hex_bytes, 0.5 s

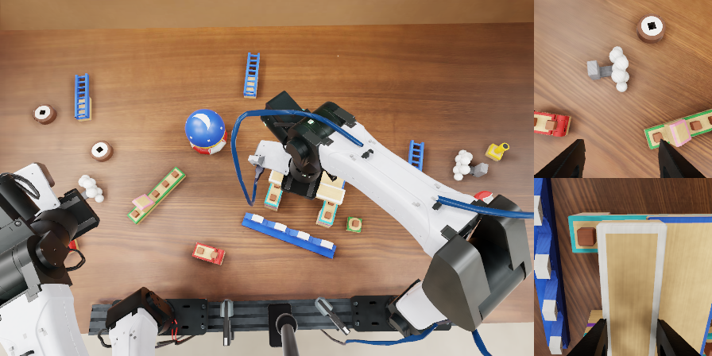R 71 662 203, -2 100 1, 30 0 95, 31. L -350 587 129, -30 82 49, 84 0 54, 43. Camera 780, 0 95 30, 100 0 0

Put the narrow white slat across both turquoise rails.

80C81380A8077EF7F6FFF7FD7EC80081480380B873
